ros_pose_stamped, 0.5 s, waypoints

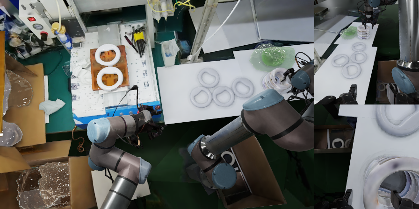R 212 -924 98, -2 0 -100, 97 -23 -2, 68. L 347 -166 361, -11 -73 -67, -99 16 -1, 55. Camera 197 -60 1220, 24 -14 -96, -49 -87 0
right_pose: {position: {x: 0.2120, y: -0.9236, z: 0.0984}, orientation: {x: -0.785, y: -0.620, z: 0.007, w: 0.005}}
right_gripper: {position: 0.0677}
left_pose: {position: {x: 0.3471, y: -0.1663, z: 0.3609}, orientation: {x: 0.593, y: -0.697, z: 0.266, w: 0.304}}
left_gripper: {position: 0.0550}

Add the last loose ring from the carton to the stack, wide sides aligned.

right_pose: {position: {x: 0.2127, y: -0.9225, z: 0.1203}, orientation: {x: -0.784, y: -0.620, z: 0.007, w: 0.005}}
right_gripper: {position: 0.0871}
left_pose: {position: {x: 0.3472, y: -0.1662, z: 0.3608}, orientation: {x: 0.593, y: -0.697, z: 0.266, w: 0.304}}
